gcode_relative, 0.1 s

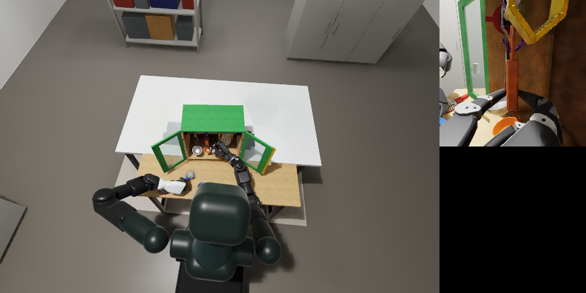R 553 87 164, 6 99 11, 100 -6 1, 14, tips 21 75 203, 16 111 201, 3 69 135, -20 76 137, -43 84 138. L 346 209 29, 55 -30 -78, -49 -87 -1, 16, tips 7 92 184, 9 131 179, 20 97 133, 42 104 129, 65 111 125. Camera -82 -16 1277, 49 2 -87, 9 -100 2

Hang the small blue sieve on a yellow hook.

T1 G91 G1 X2.0 Y0.9 Z-0.8 A0.0 B0.0 C0.0 S0.0
T2 G91 G1 X0.0 Y0.0 Z0.0 A0.0 B0.0 C0.0 S0.0
